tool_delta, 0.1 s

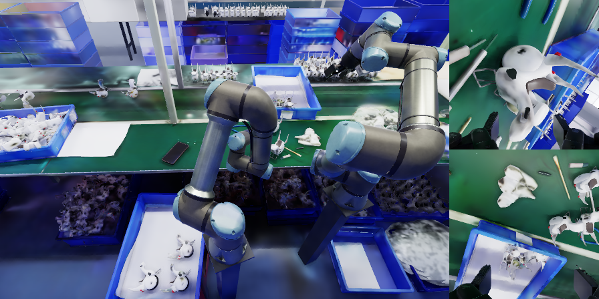R 492 502 966, -18 88 44, -93 -1 -36, 87. L 206 830 981, 51 41 75, -25 -77 59, 62. Camera 927, 0 71 71, 100 0 0

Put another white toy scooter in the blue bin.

R500500500500500500501 L501498534500501499499
